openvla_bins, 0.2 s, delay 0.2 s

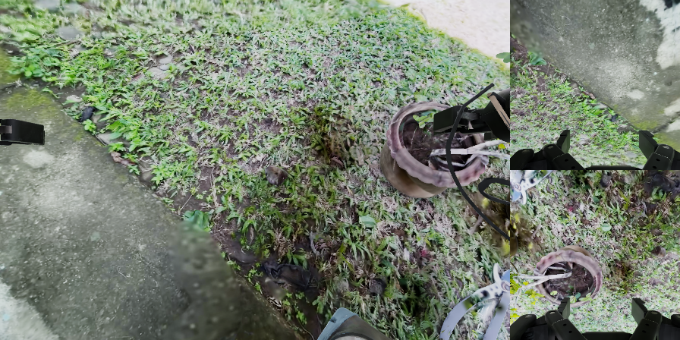R 348 -64 602, -2 8 100, -100 -9 -1, 81. L -372 -50 548, -3 1 100, -100 -2 -3, 87. Camera 884, 2 -48 -88

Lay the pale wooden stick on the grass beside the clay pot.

131 109 163 109 134 151 199 128 128 128 128 128 128 254
